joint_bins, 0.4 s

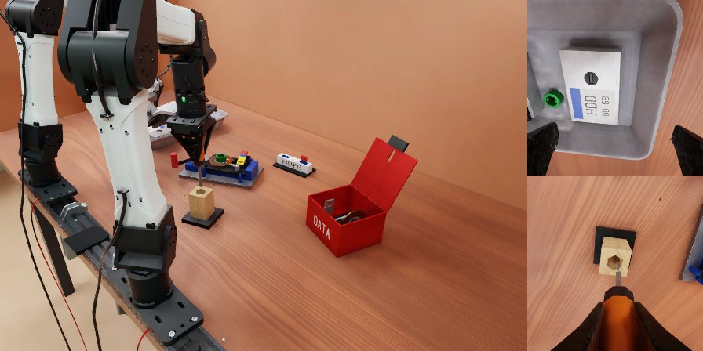R joints 38 88 73 -72 0 -83, 219 -83 165, 4 2 -100, 86 51 4, 24. L joints 18 104 79 -59 0 109, 334 366 118, 9 4 -99, -100 0 -9, 86. Camera -183 -695 521, 60 62 -50, 72 -70 0

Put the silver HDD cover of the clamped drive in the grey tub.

128 144 125 131 128 129 0 128 128 128 128 128 128 243
